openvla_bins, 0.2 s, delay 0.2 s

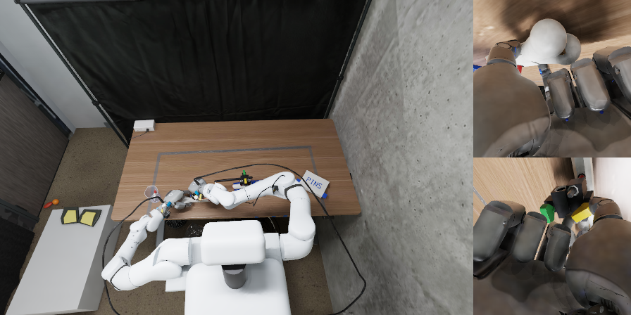R -220 216 1396, 12 47 87, 53 71 -46, 28, tips -62 -145 232, -59 -182 233, -30 -144 134, -9 -147 131, 10 -154 123. L -271 255 1473, 52 35 78, -8 -89 46, 25, tips -60 151 223, -61 188 225, -30 153 127, -9 155 123, 10 161 115. Camera 1392, -1 -54 -84

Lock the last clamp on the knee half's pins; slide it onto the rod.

128 129 128 123 132 156 0 128 128 128 128 128 128 128 128 128 128 128 128 128 128 128 128 128 128 128 128 128 0 128 128 128 128 128 128 128 128 128 128 128 128 128 128 128
